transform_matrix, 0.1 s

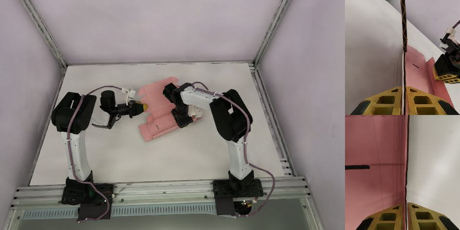R 305 -92 35, -1 -4 -100, -92 -40 2, 1. L 388 79 77, 27 -95 -17, -74 -32 59, 1. Camera -179 -23 900, 53 -3 -85, -4 -100 1
right matrix: 0.403 -0.915 -0.005 0.305 -0.915 -0.403 -0.035 -0.092 0.030 0.019 -0.999 0.035; gripper: 0.001
left matrix: 0.612 -0.743 0.271 0.388 0.031 -0.319 -0.947 0.079 0.790 0.588 -0.172 0.077; gripper: 0.001

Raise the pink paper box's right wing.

right matrix: 0.407 -0.913 -0.011 0.304 -0.913 -0.407 -0.030 -0.090 0.023 0.022 -0.999 0.034; gripper: 0.000
left matrix: 0.471 -0.825 0.313 0.374 -0.031 -0.370 -0.928 0.075 0.881 0.428 -0.200 0.080; gripper: 0.000
